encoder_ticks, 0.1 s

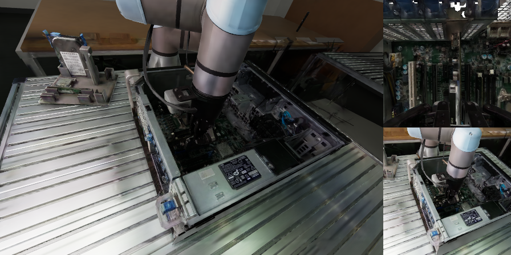R joints 65 -83 125 -134 -91 -114, 457 -71 80, 0 -3 -100, -100 1 0, 15. Camera 662 -234 415, -55 39 -74, 42 89 15
2787,1100,3475,528,1013,747,15

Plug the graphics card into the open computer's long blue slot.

2787,1100,3473,530,1013,747,4
